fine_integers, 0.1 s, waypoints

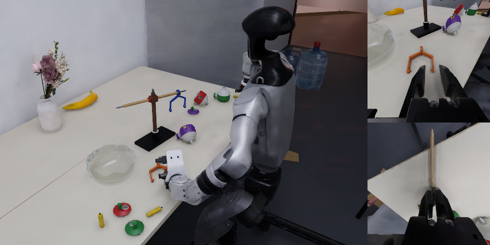R 196 -381 13, 0 1 -100, 38 93 1, 4. L 195 238 44, 64 -64 -42, -71 -70 -2, 27. Camera -264 889 718, 46 -72 -52, -84 -54 0
19642,-38106,1272,6061,30820,106,419,19463,23778,4445,21612,-9239,14011,2731

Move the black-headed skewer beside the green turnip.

19344,-38132,1136,6092,30853,68,0,19485,23806,4436,21683,-9168,13891,2754
